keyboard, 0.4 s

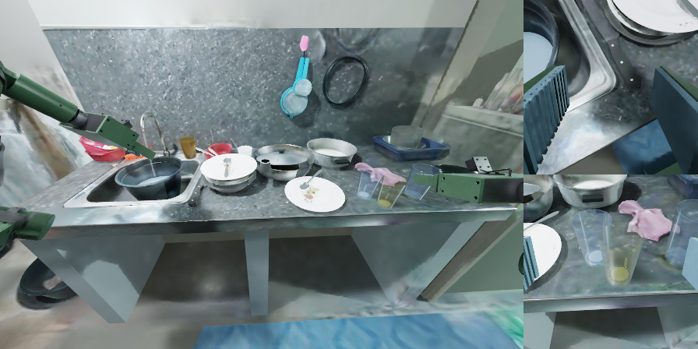R 435 242 372, 1 42 91, 100 0 -1, 86. L -342 209 469, 27 77 58, 91 0 -42, 49. Base. Head 0 31. Camera 445, -1 52 86, 100 1 0

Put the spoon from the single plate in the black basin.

L> x1 B 20 5 -0.3
